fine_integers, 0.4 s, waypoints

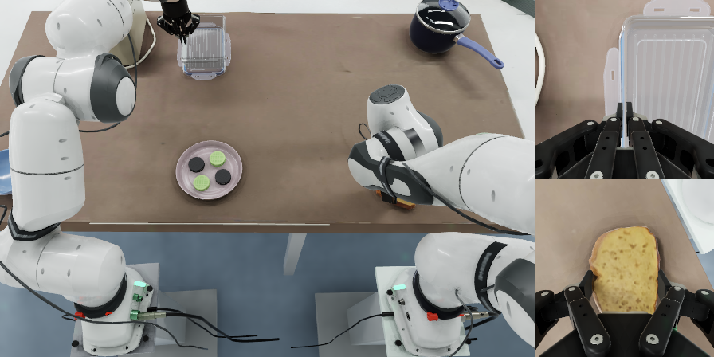R 248 -341 12, -20 -33 -92, -89 45 3, 71. L 752 278 56, 1 0 -100, 6 -100 0, 7. Camera -167 9 911, 45 0 -89, 1 -100 1
24773,-34090,1195,14704,-23561,2520,7131,75194,27755,5581,31398,999,148,657

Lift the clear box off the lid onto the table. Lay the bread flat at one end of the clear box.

24750,-34192,2310,14755,-23550,2616,7158,73048,24950,10374,31271,-828,-116,0
